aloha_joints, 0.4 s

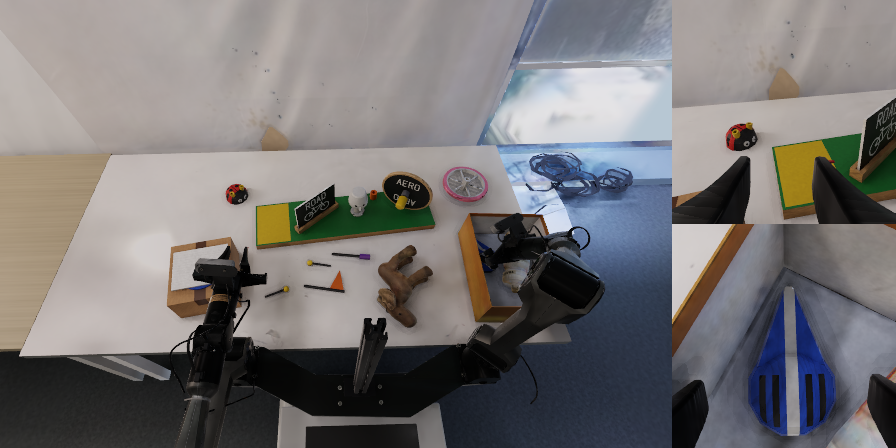R joints -39 93 -44 43 44 -99, 288 -398 85, 44 25 -86, 48 -88 -1, 93. L joints -3 16 -8 0 6 5, 208 294 227, 98 -1 -18, -3 -99 -10, 36. Camera -196 46 966, 55 1 -84, 0 -100 -1
[-0.052, 0.277, -0.133, 0.000, 0.111, 0.080, 0.37, -0.674, 1.619, -0.769, 0.757, 0.775, -1.725, 0.95]

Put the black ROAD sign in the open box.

[-0.226, 0.847, -0.541, -0.053, 0.316, 0.290, 0.37, -0.694, 1.328, -0.846, 0.612, 0.981, -1.395, 0.95]
